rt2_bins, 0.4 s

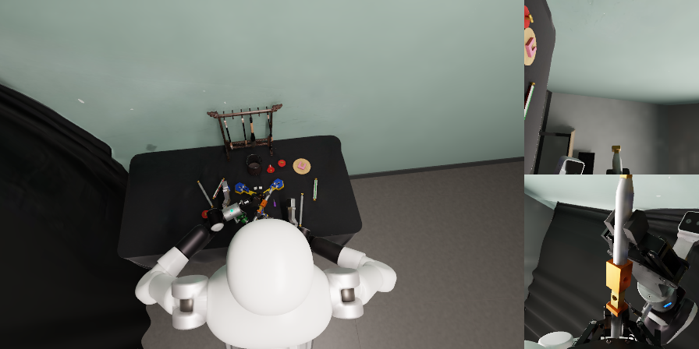R 313 22 224, 32 78 54, 27 47 -84, 12. L 407 -24 223, 37 -92 11, 11 17 98, 12. Camera 0 -2 1267, 44 0 -90, -5 -100 -2

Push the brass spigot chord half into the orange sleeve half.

0 134 124 128 128 128 128 255 128 128 128 128 128 128 255
